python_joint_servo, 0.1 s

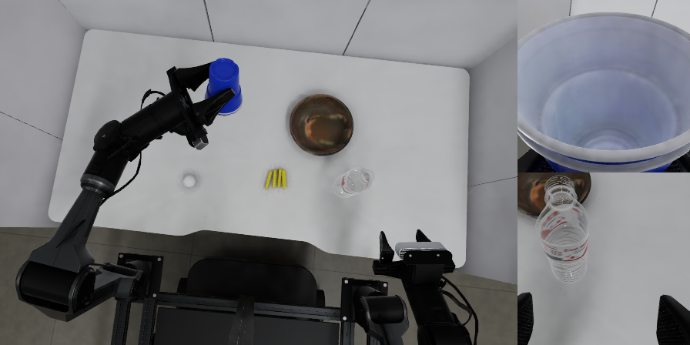R joints 5 30 -43 -4 62 -1, 167 -295 287, 72 6 -69, 14 -99 6, 67. L joints -9 89 -66 61 -58 110, 399 93 433, 54 -81 23, 84 51 -21, 55. Camera 155 -1 1017, 16 2 -99, 11 -99 0
right.servo_j([0.085, 0.531, -0.753, -0.075, 1.079, -0.012])
right.gripper.move(0.067)
left.servo_j([-0.149, 1.555, -1.155, 1.059, -1.004, 1.925])
left.gripper.move(0.055)

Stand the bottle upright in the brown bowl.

right.servo_j([0.164, 0.867, -0.935, -0.046, 1.026, 0.020])
right.gripper.move(0.065)
left.gripper.move(0.054)
